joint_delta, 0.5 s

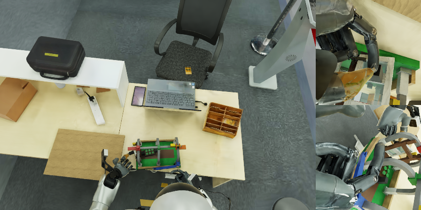R joints 1 -17 42 -100 -14 -7 -8, 239 -32 177, 2 99 11, 99 0 -13, 39, tips 26 106 128, 18 150 137, 2 107 74, -19 110 78, -39 109 74. L joints -6 7 -12 -88 69 28 24, 386 224 62, 77 -61 17, -10 15 98, 0, tips 56 -123 106, 54 -131 125, 28 -105 68, 7 -114 72, -12 -119 68. Camera 74 43 1320, 46 1 -89, 5 -100 1

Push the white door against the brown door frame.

R500500500500500500500502t500500500i500499500r500500500 L489497497509497505501500t500500500i500501500r500500500l500500500
